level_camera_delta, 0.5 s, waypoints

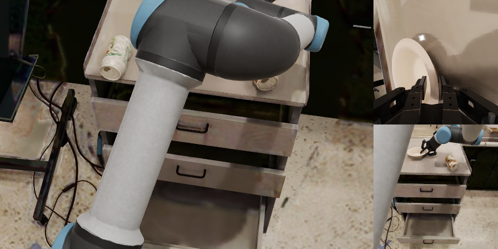R 21 971 1064, -65 72 26, 66 70 -27, 22. Camera 1764, 0 80 60, 100 0 0

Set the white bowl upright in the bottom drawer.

R500501499500500500490
